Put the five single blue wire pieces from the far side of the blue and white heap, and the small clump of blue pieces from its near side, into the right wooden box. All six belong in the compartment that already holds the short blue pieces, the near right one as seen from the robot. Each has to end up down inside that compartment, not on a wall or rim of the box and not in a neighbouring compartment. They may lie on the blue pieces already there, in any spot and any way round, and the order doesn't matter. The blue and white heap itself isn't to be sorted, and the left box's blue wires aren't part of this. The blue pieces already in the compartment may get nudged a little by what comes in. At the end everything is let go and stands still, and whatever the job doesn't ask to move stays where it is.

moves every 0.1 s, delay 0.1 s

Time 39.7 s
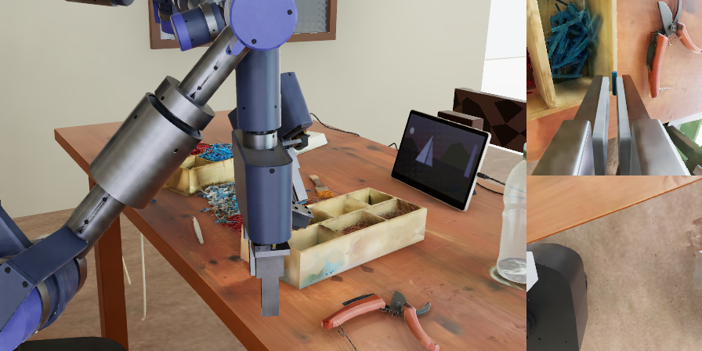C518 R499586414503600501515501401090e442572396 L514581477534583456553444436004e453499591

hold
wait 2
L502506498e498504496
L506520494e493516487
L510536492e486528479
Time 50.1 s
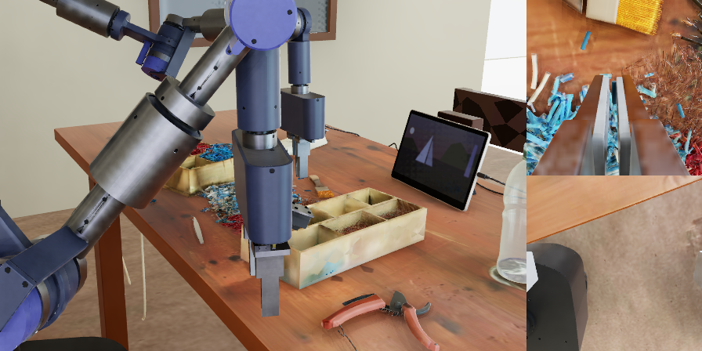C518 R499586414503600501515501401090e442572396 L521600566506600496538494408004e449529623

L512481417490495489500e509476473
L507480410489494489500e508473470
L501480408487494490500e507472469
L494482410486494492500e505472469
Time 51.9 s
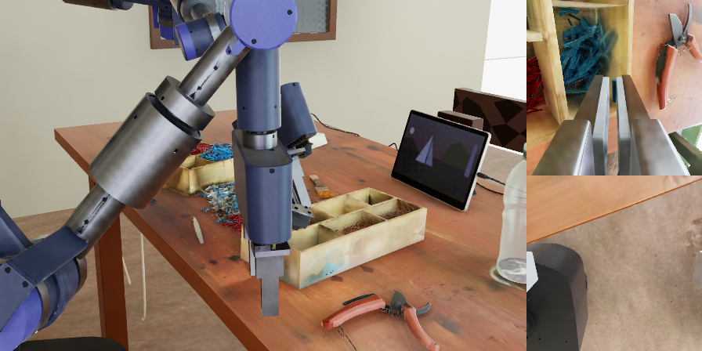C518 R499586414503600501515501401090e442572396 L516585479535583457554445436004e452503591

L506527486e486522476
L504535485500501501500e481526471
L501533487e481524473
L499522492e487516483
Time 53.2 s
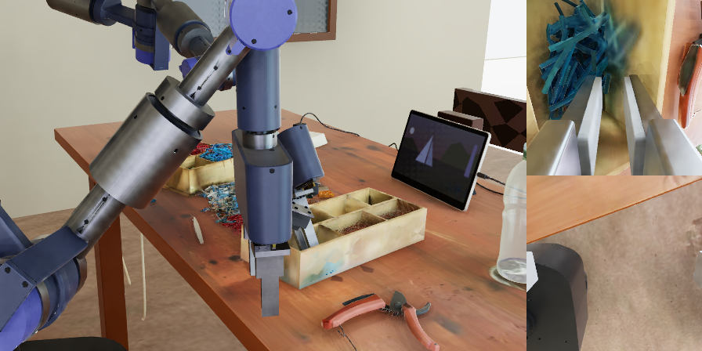C518 R499586414503600501515501401090e442572396 L517600472534583456552445435011e445513579

hold
hold
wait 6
L499492501e504495504
L497475504e513482516
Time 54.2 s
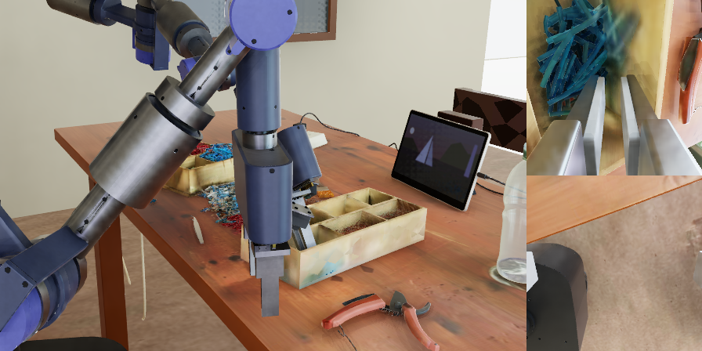C518 R499586414503600501515501401090e442572396 L517600472534583456552444435009e445512580

L495462509e519471525
L496468510e516475522
L499485506e507488510
L500496501
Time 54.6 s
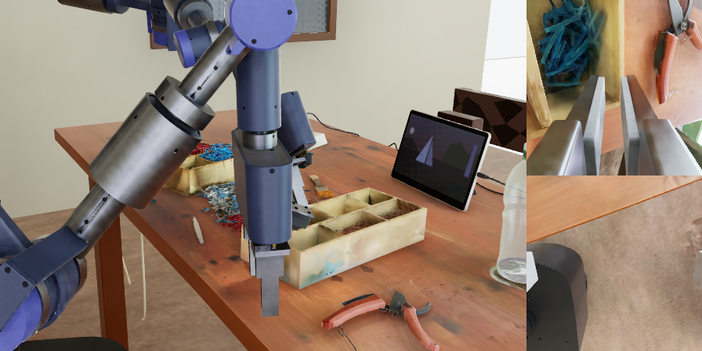C518 R499586414503600501515501401090e442572396 L515588475535583456552444435009e451504587

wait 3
L501500501e500501500
L503499505502501499500e500503502
L506498511504503498500e501505505
L510497518505505498500e501507508
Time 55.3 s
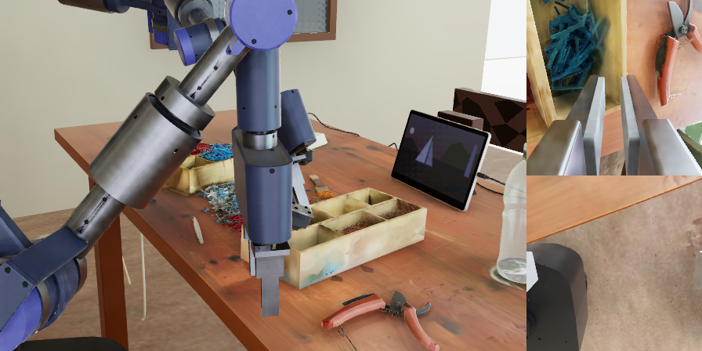C518 R499586414503600501515501401090e442572396 L516587476535583457550445433009e451505588

L514496524507507497500e502509511
L517497531509507497500e501512512
L518499538510508497500e501514514
L518501545511509498500e501516517
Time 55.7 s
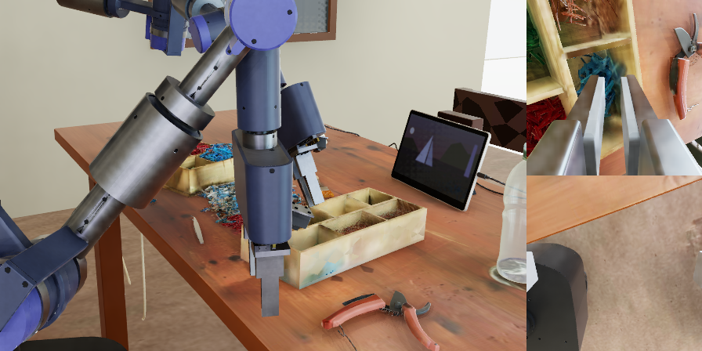C518 R499586414503600501515501401090e442572396 L522586487534586463539451422009e452509592

L518503552512509499500e500517518
L517506558512509500500e500518519
L515509564513510502500e499519520
L511512569513510504500e498520519
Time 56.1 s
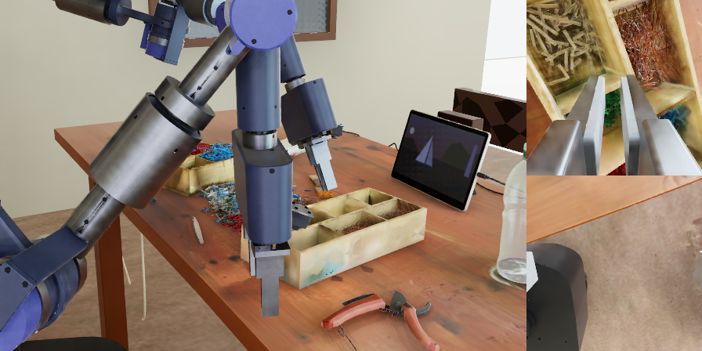C518 R499586414503600501515501401090e442572396 L529587510531592475526466409009e452516600

L505515570512510505500e497521520
L501518572512510506500e496521520
L497519571511509508500e495519518
L492518567509509509500e495518517
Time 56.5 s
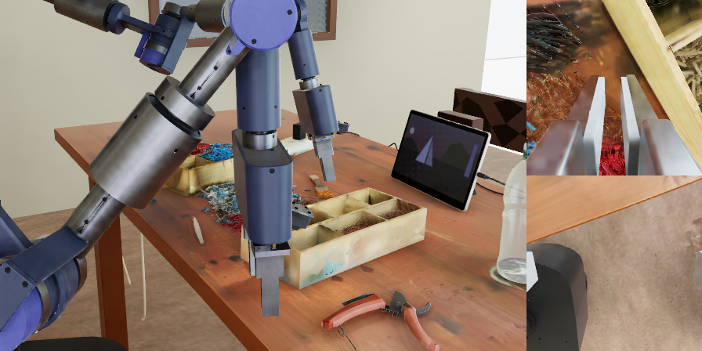C518 R499586414503600501515501401090e442572396 L531593540521597488512485402009e451524608

L488518562508509510500e495517516
L486518556506508510500e495515514
L485515547505506509500e495514513
L487512538504505507500e495512510
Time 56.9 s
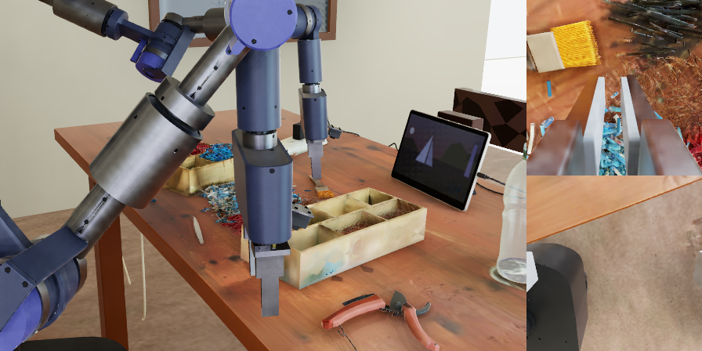C518 R499586414503600501515501401090e442572396 L527600565506600497500497400009e449530613

L490509527502504505500e496509508
L493505516501502503500e498505506
L497502506e499502502
hold
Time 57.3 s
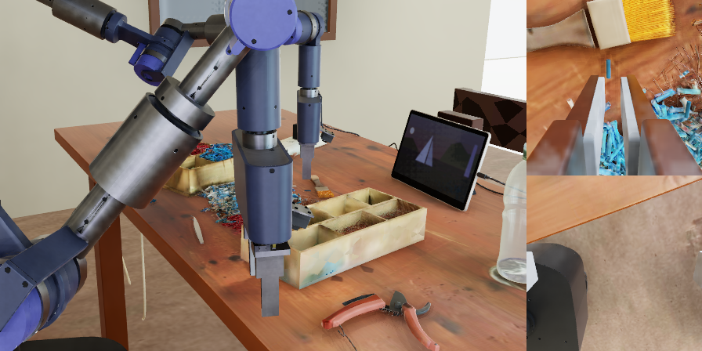C518 R499586414503600501515501401090e442572396 L523603575500600500495500400009e447533616

hold
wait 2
L499502500500501500506
L499503501500501500506
L498504501
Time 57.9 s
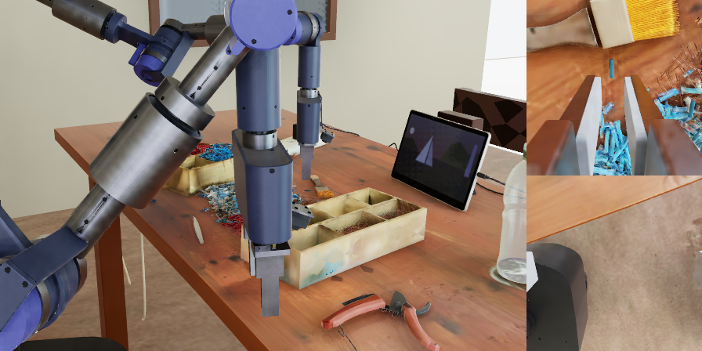C518 R499586414503600501515501401090e442572396 L523604575500600500494500400013e447533616

L498503500
L499503501
L499503501
L499502500500501500500
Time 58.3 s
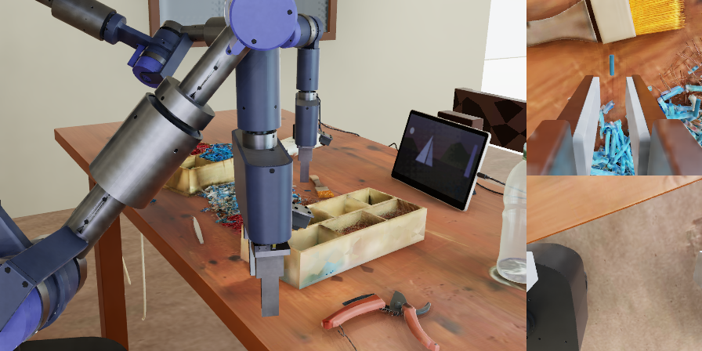C518 R499586414503600501515501401090e442572396 L522605575499600500494500400014e447534617

L499502500
L499502501
L499503501
L499503500
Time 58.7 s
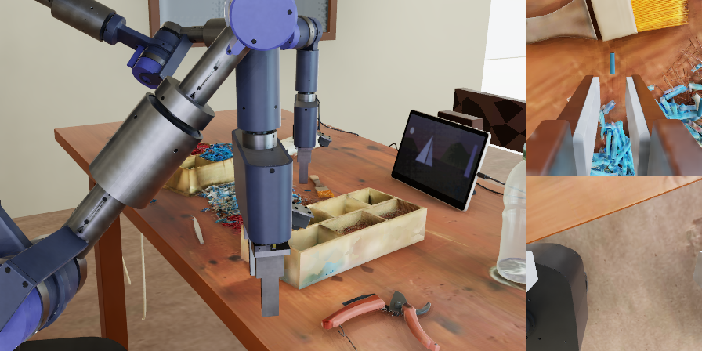C518 R499586414503600501515501401090e442572396 L521606576499600500493500400014e446535617

hold
L500502501
L500502501
L500502500
